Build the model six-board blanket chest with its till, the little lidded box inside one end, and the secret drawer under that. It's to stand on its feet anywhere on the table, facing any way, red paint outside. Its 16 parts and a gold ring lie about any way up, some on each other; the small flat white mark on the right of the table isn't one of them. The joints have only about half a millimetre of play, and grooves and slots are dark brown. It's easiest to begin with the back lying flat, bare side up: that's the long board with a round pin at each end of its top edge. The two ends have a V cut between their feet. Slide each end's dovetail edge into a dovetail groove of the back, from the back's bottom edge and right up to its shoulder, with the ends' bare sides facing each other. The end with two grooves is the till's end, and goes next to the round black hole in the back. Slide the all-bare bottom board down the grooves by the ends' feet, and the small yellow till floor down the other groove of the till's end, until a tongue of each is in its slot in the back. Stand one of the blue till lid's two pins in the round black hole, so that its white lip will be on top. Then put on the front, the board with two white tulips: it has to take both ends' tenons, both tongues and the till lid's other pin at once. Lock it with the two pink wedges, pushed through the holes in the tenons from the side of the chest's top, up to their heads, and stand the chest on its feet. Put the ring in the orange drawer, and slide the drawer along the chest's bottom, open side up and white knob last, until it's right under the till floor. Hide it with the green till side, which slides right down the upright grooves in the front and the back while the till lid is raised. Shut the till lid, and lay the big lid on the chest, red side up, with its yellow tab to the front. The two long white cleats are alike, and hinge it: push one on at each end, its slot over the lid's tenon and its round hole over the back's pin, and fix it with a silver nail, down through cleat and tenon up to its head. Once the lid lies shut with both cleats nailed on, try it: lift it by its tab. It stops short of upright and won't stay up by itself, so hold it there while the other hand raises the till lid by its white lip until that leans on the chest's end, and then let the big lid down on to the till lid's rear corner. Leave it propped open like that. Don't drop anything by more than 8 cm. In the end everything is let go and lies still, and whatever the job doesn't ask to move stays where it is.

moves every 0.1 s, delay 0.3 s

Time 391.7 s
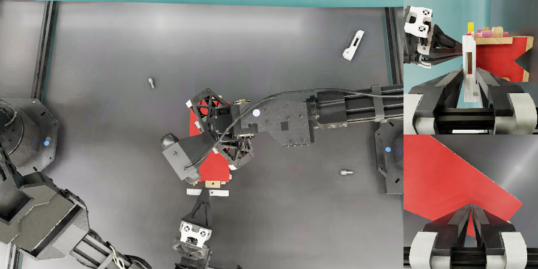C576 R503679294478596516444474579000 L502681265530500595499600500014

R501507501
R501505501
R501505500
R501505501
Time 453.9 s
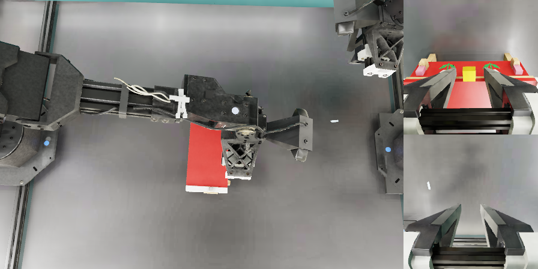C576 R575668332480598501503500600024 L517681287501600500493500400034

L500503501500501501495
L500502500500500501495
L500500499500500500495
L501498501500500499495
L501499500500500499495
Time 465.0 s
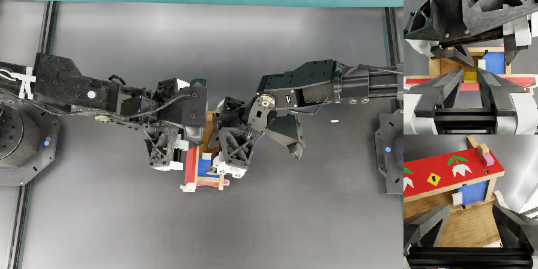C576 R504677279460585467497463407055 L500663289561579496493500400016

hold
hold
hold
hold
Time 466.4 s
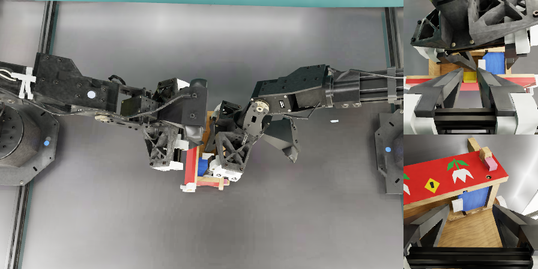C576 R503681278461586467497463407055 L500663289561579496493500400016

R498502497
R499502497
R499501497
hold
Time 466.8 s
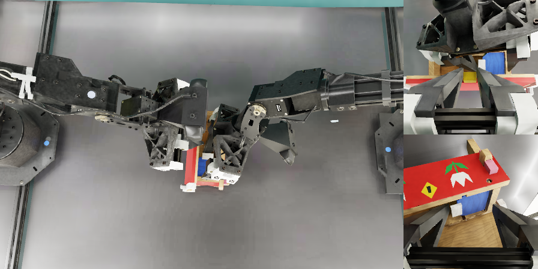C576 R502683278461586467497463407055 L500663289561579496493500400016

hold
hold
hold
R501497498500500501500
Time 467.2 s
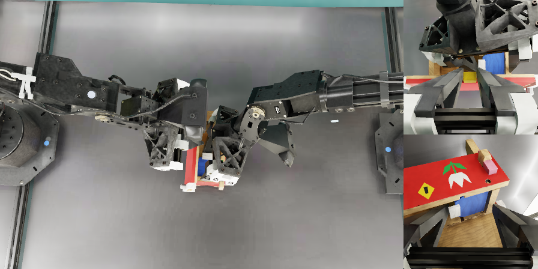C576 R501683277460586467497463407055 L500663289561579496493500400016

R501495498501501502500
R501491496503502503500
R503488494504503504500
R504486491507503504500
R504487489510503504500
R504486484511502505500
R505485483511502506500
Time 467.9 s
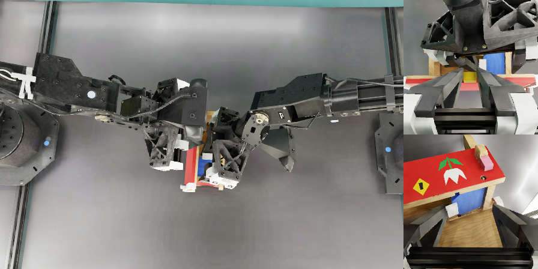C576 R501681276457586472496467406055 L500663289561579496493500400016

R504486486507501505500
R502488490504500504500
R502491494
R501491495
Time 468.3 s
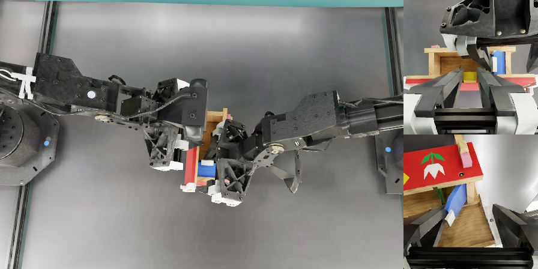C576 R501677270452586483493477403055 L500663289561579496493500400016

R502492494
R501491494
R500491493
R499491494
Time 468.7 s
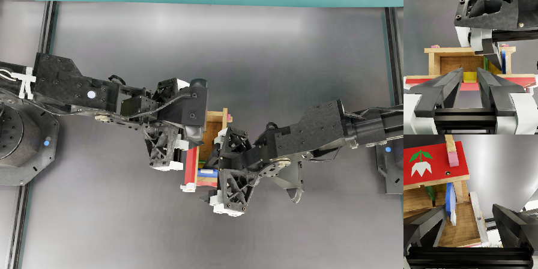C576 R502676267451586485493480402055 L500663289561579496493500400016

R498491497
R499491499
R499492499
R499492500
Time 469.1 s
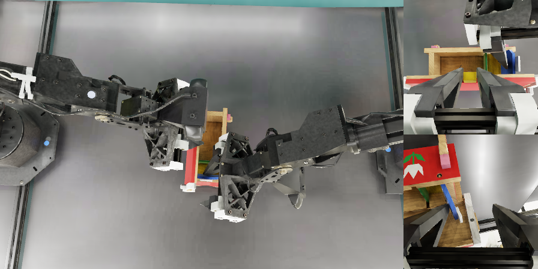C576 R502676265451586486493480402055 L500663289561579496493500400016

R499492500
R499492500
R499494500
R499496500
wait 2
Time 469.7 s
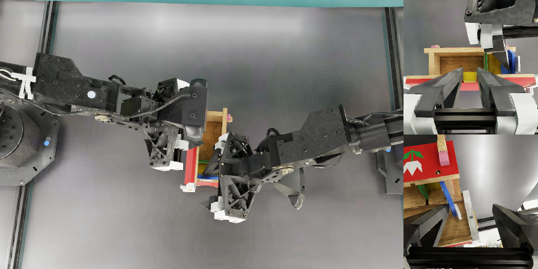C576 R502675265450586486493480402055 L500663289561579496493500400016

hold
hold
hold
R503496504
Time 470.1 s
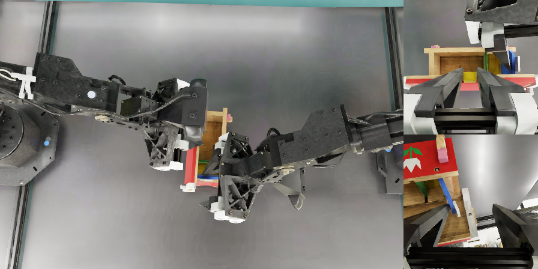C576 R501674265450585486494480402055 L500663289561579496493500400016

R504491506
R510484507
R515479509
R525479507
R534483505
R528491504
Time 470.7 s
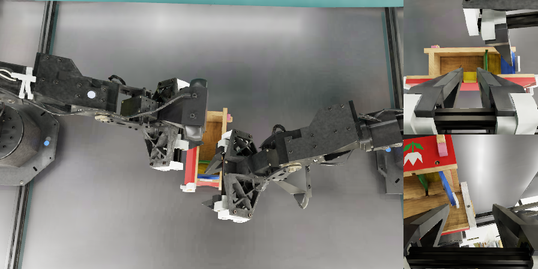C576 R503669265449585485494479402055 L500663289561579496493500400016

R526494501
R525496499
R525497499
R519500500501500497500
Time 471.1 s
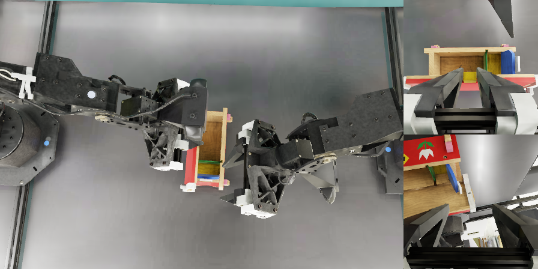C576 R512660266448584485494479402055 L500663289561579496493500400016

R516502500501500497500 L503501500500500502500
R514503500 L506501500500500504500
R514504500 L507501500500500505500
R510507500501500497500 L505501500500500503500
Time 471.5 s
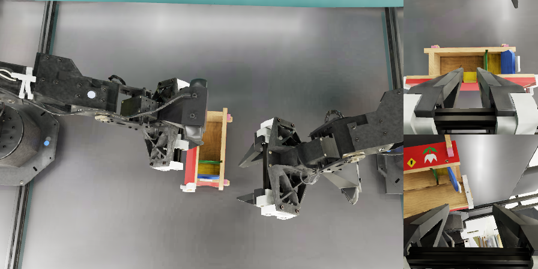C576 R518656266448584486494479402055 L500663289561579496493500400016

R506508500 L506501500500500503500
R503511500 L507501500500500504500
R503510500 L507501500501500505500
R503510500 L508500500501500504500
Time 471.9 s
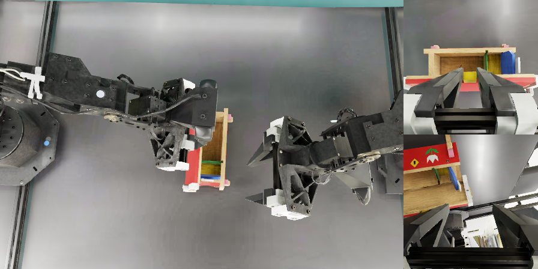C576 R521654266448584486493479402055 L501663288558581496493500400016

R502509501 L509499499500500504500
R501507500 L507498500
R500505500 L504497500
R500503500 L502497500
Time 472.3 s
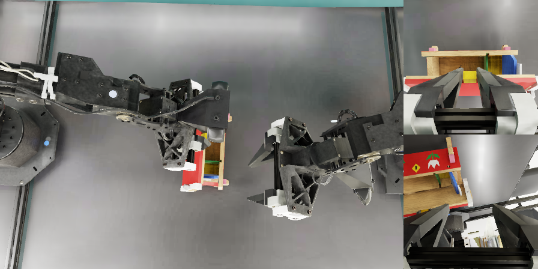C576 R522655266448585486493480402055 L503665288552585496493500400016

L502497500
L502497500
L502497500
L502497500
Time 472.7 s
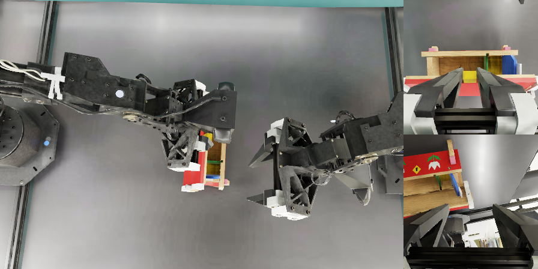C576 R522656266450585486493480402055 L504665288551586496493500400016

L502497499
L502497500
L501498500
L502496500
L502496500500500499514
L502496500
L502496500
L501498500500500499495
L495487500500500499495
L488477500
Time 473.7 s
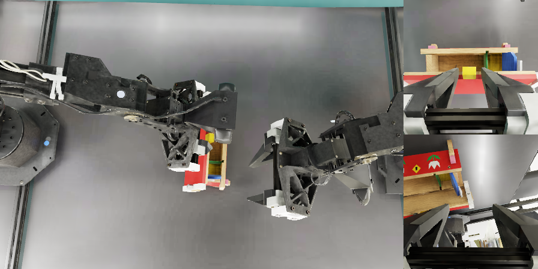C576 R522656266450585486493480402055 L504666288549587496493499400028

L479468500
L474461501
L468464501
L465468501
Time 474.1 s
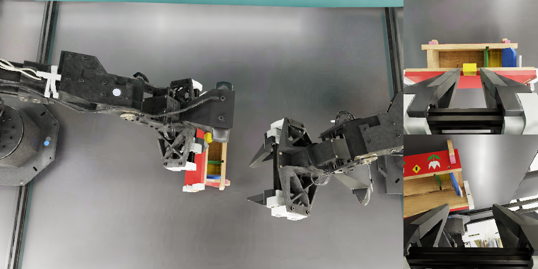C576 R522656266450585486493480402055 L501663289548588496493500400025

L469474501
L473478501
L477482502
L480484502
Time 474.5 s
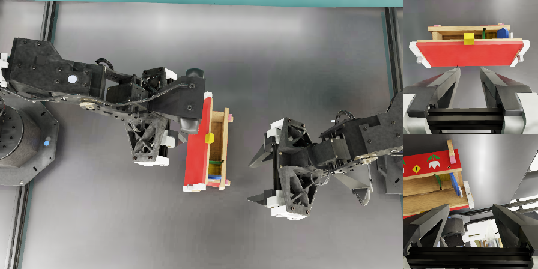C576 R522656266450585486493480402055 L490653289549587496493500400025

L484486501
L487488501
L491491500
L493492500
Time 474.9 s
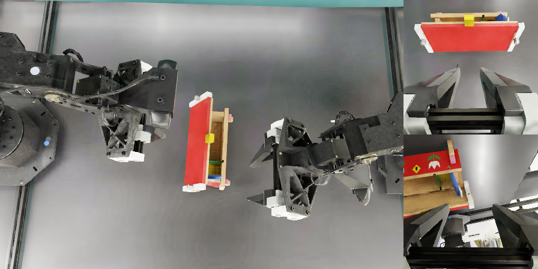C576 R522657266450585486493480402055 L483649290549587496493500400025

L493492500
L492491500
L492491501
L493492501
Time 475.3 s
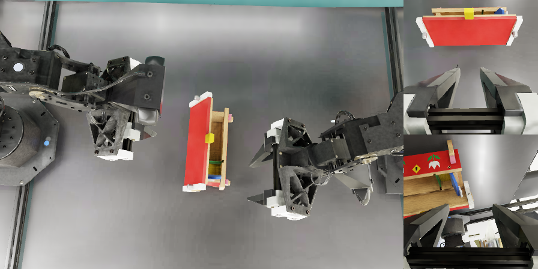C576 R522657266450585486493480402055 L479647290549587496493500400025

L496494500
L498495500
L500496500
L500496500
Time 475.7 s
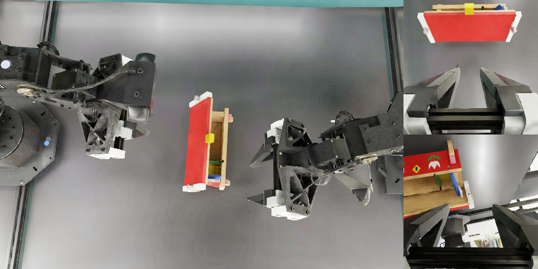C576 R522657266450585486493480402055 L477645290549587496493500400025

L500496500
L500496500
L500497500
L501498500
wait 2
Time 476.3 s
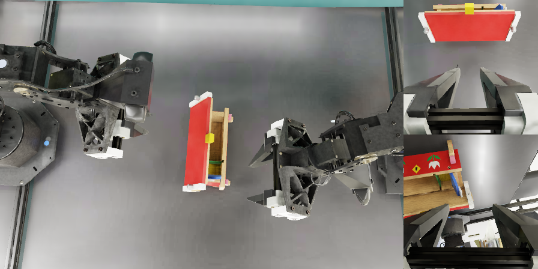C576 R522657266450585486493480402055 L476644290550587496493500400025

hold
hold
hold
hold
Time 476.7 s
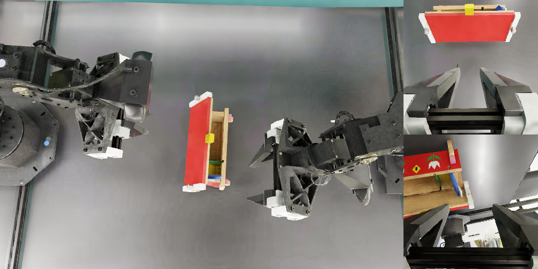C576 R522657266450585486493480402055 L477644290550587496493500400025

hold
hold
hold
hold
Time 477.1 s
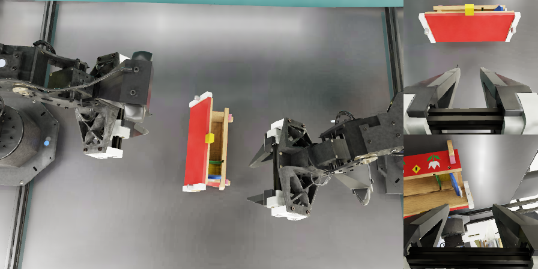C576 R522657266450585486493480402055 L477644290550586496493500400025

hold
hold
hold
hold
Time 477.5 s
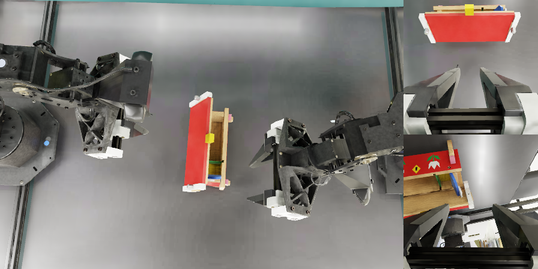C576 R522657266450585486493480402055 L477644290550586496493500400025

done
